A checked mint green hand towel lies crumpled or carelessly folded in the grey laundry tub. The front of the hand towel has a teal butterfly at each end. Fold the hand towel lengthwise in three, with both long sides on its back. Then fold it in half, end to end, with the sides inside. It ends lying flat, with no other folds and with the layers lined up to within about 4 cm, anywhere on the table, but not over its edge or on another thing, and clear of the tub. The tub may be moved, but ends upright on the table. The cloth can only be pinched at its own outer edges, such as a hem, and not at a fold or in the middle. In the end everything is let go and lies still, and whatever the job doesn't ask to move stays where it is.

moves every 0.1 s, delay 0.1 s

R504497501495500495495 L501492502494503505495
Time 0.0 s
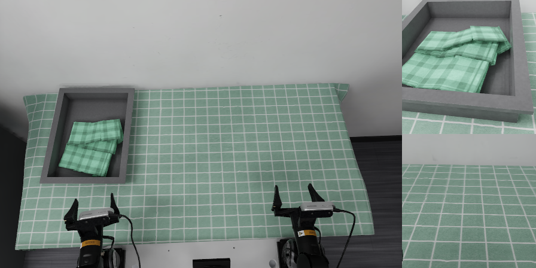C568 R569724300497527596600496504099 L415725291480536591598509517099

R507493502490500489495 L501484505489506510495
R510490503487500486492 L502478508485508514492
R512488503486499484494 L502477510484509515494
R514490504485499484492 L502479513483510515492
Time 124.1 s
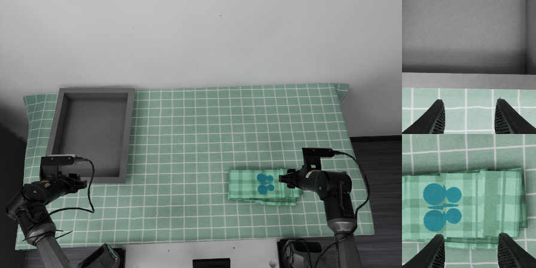C568 R570723306494596526600507499039 L400716304499589545600500502035

R515531502491499498500
R516534502491499498500
R519539503489499497500
R514530501491499498500
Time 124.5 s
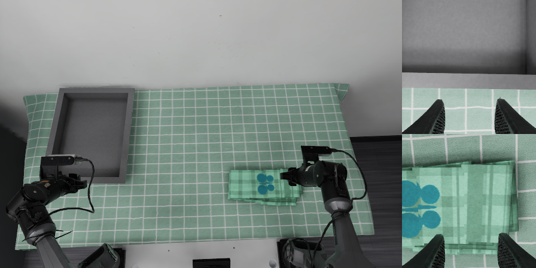C568 R575734308496599515600504499039 L400716304499589545600500502035

R514530501492499498500
R514530500492499498500
R514531500491499498500
R510522498493499499500
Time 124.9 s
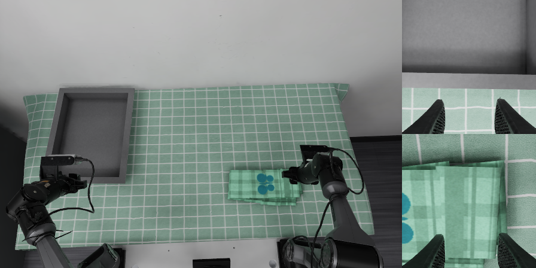C568 R579743309499600506600501499039 L400716304499589545600500502035

R507519498495500499500
R505517498496500500500
R504517498497500500500
R503514496497500500500
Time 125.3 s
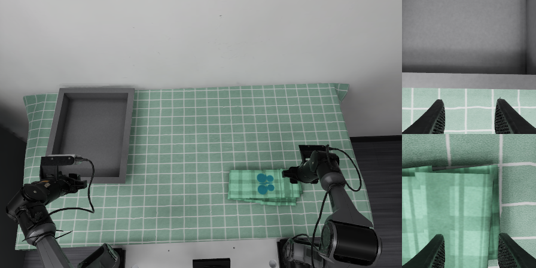C568 R581749310499600502600501499039 L400716304499589545600500502035

R503512496
R502511495
R502511495497500500500
R502511495497500500500
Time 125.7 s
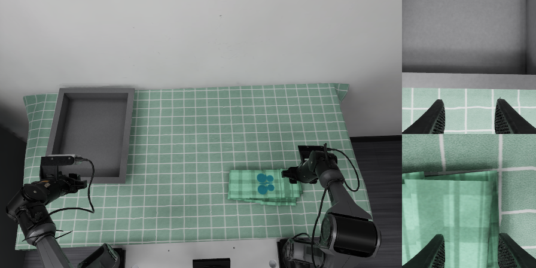C568 R582752311500600501600500500039 L400716304499589545600500502035

R502511495497500500500
R501509495
R501506494498500500461
R500503494498500500461
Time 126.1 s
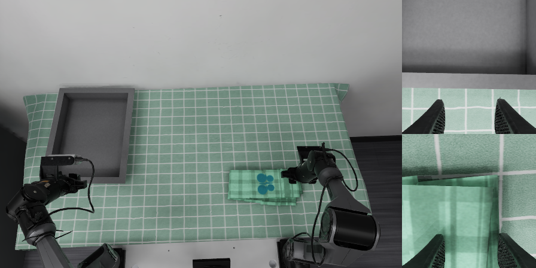C568 R582755311500600500600500500018 L400716304499589545600500502035

R500502494498500501476
R500502494498500501489
R500502494498500501489
R499502494498500501489
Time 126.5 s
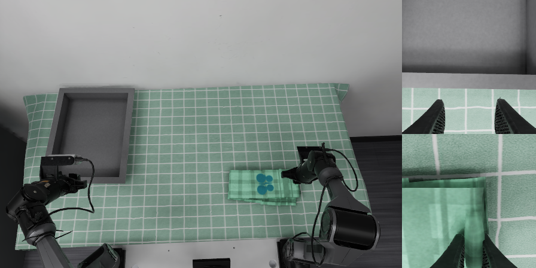C568 R582755311500600500600500500012 L400716304499589545600500502035

R499501495
R499501497
hold
hold
